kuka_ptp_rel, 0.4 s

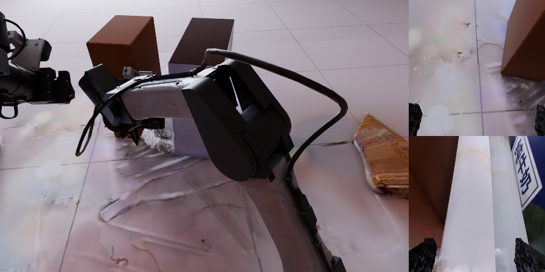R joints 33 123 98 -28 45 42, 507 -33 134, 74 -37 -57, -44 -90 1, 65. L joints -2 107 100 -39 10 9, 512 173 230, 67 -20 -71, -28 -96 1, 90. Camera -99 -4 585, 71 -20 -67, -29 -96 -2

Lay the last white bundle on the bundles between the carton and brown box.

R: PTP_REL {A1 1.60, A2 -2.74, A3 4.07, A4 -8.15, A5 1.04, A6 1.85}
R: GRIP(65.9)
L: PTP_REL {A1 0.26, A2 0.18, A3 0.03, A4 -0.10, A5 0.29, A6 0.14}
